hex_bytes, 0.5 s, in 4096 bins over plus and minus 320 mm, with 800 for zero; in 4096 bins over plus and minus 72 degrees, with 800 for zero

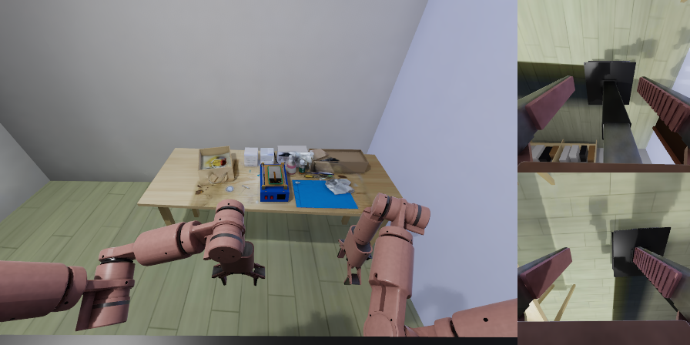R 285 699 327, 0 100 0, -6 0 -100, 81. L -56 647 267, 0 100 0, 100 0 -2, 81. Base. Camera 908, 0 64 77, 100 0 0

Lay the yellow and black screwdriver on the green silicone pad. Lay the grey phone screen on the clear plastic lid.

80080080080080080000080080080080080080000089A7E4800
